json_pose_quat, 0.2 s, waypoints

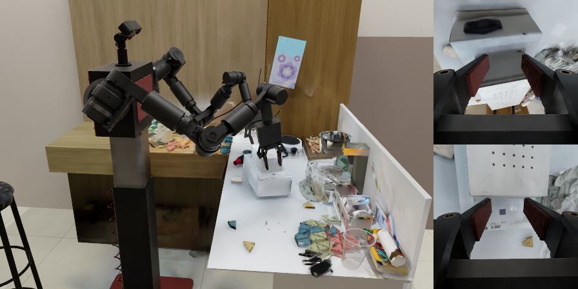R 573 -61 139, 16 30 -94, 93 26 24, 49. L 519 139 141, 29 -46 -84, 95 27 18, 50. Camera 485 -1493 745, -10 93 -34, 99 11 0
{"right": {"position": [0.573, -0.061, 0.139], "rotation": [0.024, -0.584, -0.794, -0.169], "gripper": 0.049}, "left": {"position": [0.519, 0.139, 0.141], "rotation": [0.267, 0.598, 0.750, -0.093], "gripper": 0.050}}

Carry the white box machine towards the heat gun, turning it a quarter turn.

{"right": {"position": [0.569, -0.060, 0.133], "rotation": [0.029, -0.580, -0.795, -0.175], "gripper": 0.052}, "left": {"position": [0.518, 0.138, 0.135], "rotation": [0.272, 0.597, 0.748, -0.096], "gripper": 0.051}}
